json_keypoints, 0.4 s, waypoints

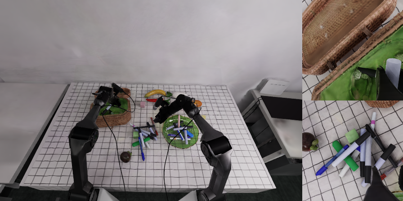R 378 -41 173, 1 56 -83, 91 -36 -23, 29. L 529 248 133, 41 5 -91, -51 -82 -28, 15. Camera -65 10 894, 63 -2 -78, 1 -100 3
{"right": {"points": [376.5, -108.7, 272.4, 355.9, -32.2, 179.0, 400.2, -49.7, 167.7]}, "left": {"points": [479.3, 241.5, 242.6, 519.7, 233.2, 128.5, 537.6, 261.9, 138.2]}}

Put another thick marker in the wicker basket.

{"right": {"points": [365.0, -142.9, 271.9, 350.8, -97.5, 159.0, 399.3, -108.1, 159.5]}, "left": {"points": [480.5, 239.3, 186.8, 525.9, 246.1, 75.4, 535.9, 262.1, 82.3]}}
